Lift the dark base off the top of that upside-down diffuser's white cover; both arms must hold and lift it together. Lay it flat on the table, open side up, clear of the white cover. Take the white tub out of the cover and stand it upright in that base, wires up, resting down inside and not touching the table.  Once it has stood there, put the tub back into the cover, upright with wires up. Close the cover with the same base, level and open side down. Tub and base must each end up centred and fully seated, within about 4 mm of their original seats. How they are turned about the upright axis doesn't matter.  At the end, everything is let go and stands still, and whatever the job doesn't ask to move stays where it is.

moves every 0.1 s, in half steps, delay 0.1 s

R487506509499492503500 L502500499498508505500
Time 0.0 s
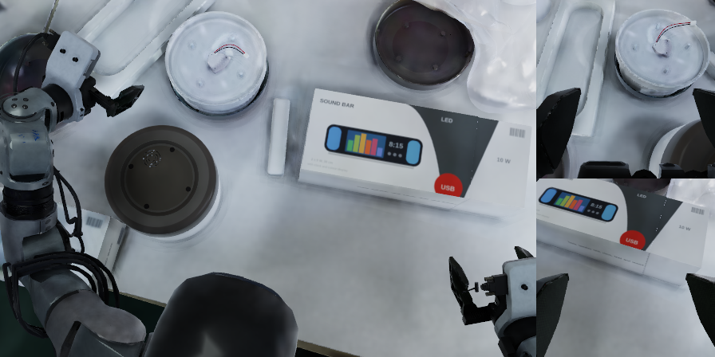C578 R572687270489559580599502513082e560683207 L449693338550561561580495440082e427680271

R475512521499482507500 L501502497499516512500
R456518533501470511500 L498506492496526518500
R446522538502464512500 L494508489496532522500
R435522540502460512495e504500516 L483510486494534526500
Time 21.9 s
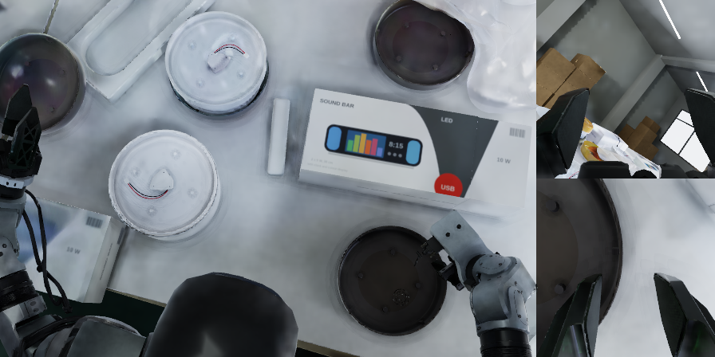C578 R573733272484595526584499555038e569670221 L427669319540447575544439434069e425695242

R492470502 Le507506505
R491472505501498502514 Le507506505
R495476503501500502514
R497474504501500502507
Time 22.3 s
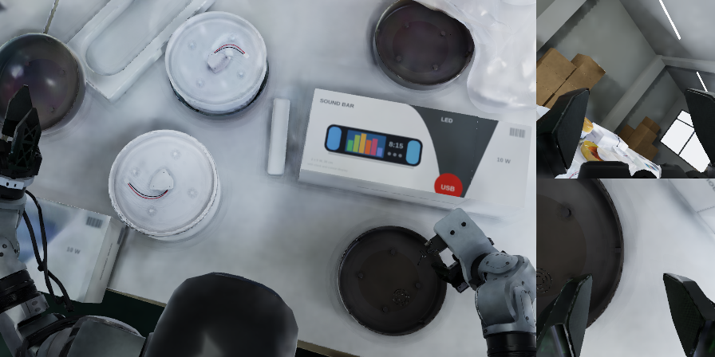C578 R572727272483595526584500555052e570667220 L427669319540447575544439434069e426695242

R496478505
R496480502
R496480502
R497480504
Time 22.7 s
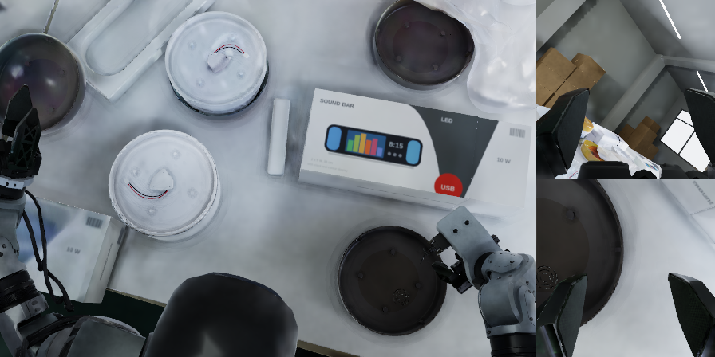C578 R572724273483595526584500555056e570665220 L427669319540447575544439434069e426695242

R496484502
R497490504
R497492504
R497496504
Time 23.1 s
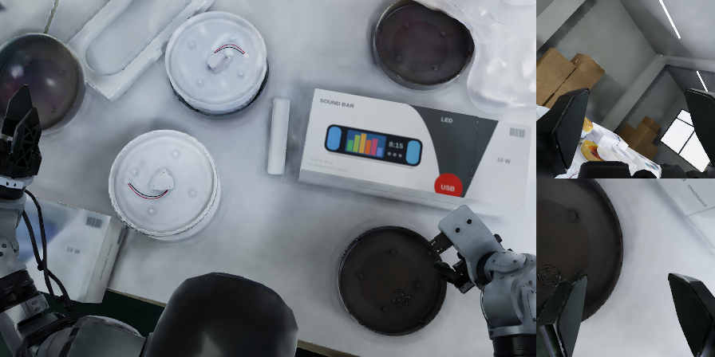C578 R572722273483595526584500555056e570664220 L427669319540447575544439434069e426695242

R497496504
R497496504
R497496504
hold
hold
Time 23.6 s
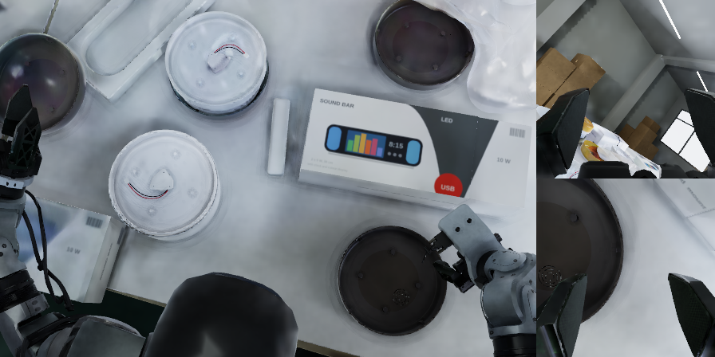C578 R572722273482595526584500555056e570664220 L427669319540447575544439434069e426695242

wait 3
R490498494505492504500
R481494490507482508500
R466490487511470512500
R457486487516464516500
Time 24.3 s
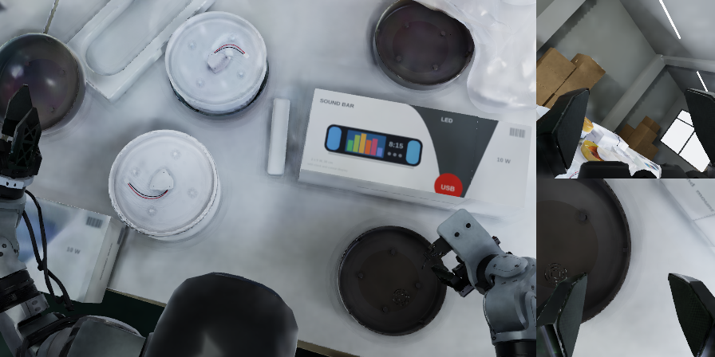C578 R570721271478594527580502559056e570663218 L427669319540447575544439434069e426695242

R452486483515460519500
R451482486518460520500
R451482486518460520500
R456484483516462516500
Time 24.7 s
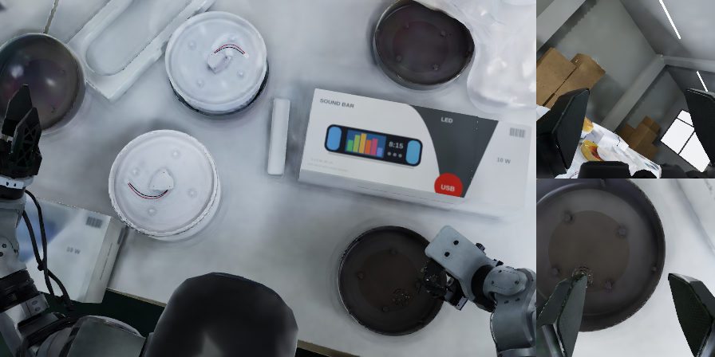C578 R562719268462588527565504576056e570661213 L427669319540447575544439434069e426695242

R470488491513474511500
R475490488510478510500
R477494487507480510500
R479494486507480510500
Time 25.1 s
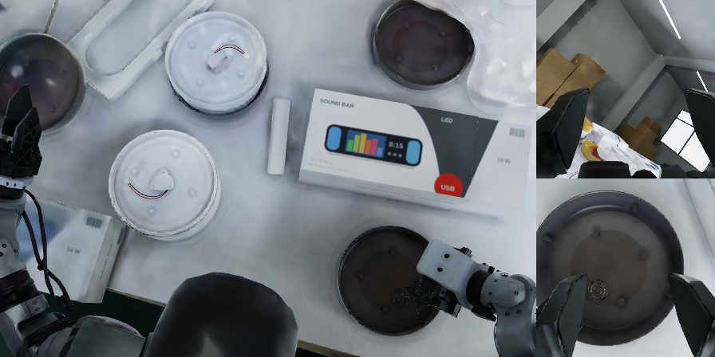C578 R557717266451583527551503586056e570661211 L427669319540447575544439434069e426695242

R483496489505484509500
R488500491503490505500
R488500491503490505500
R487500489503490505500
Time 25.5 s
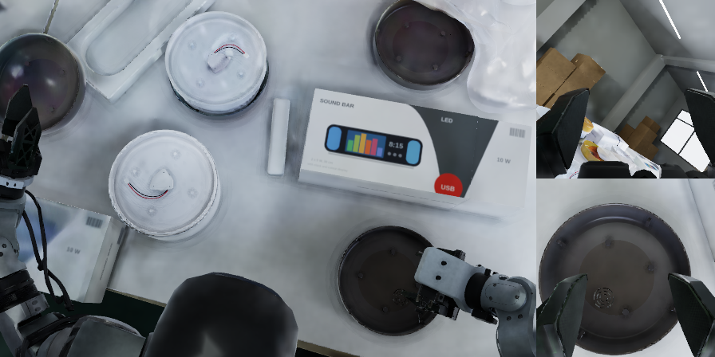C578 R554716265445580525543502590056e570661211 L427669319540447575544439434069e426695242

R484500488504488507500
R484500488503488505500
R489502492502492504500
R494502494
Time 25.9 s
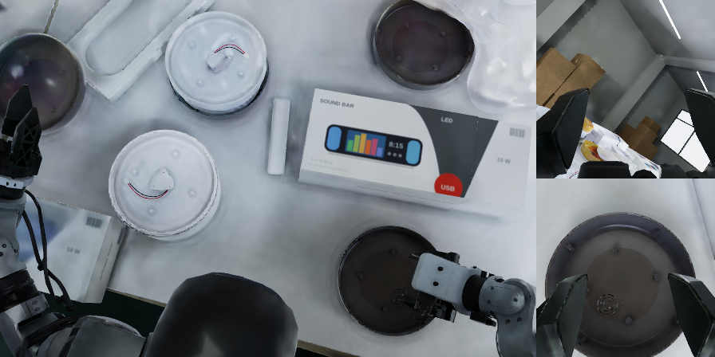C578 R552715264441578523537500593056e570662210 L427669319540447575544439434069e426695242

R497504495
R499504494
R499504494
R499504494
